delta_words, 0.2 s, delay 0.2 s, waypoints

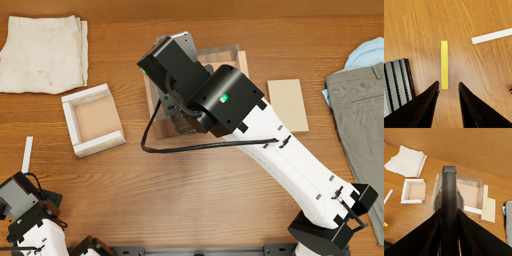R -23 570 307, -16 78 60, 95 -4 30, 26. L -392 844 89, -44 89 14, 25 -3 97, 37. Camera 907, -1 94 35, 100 1 0

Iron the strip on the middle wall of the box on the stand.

R left 1 down 3 away 2 tipaway 0 close 26 L down 7 near 6 tipnear 2 ccw 2 close 1
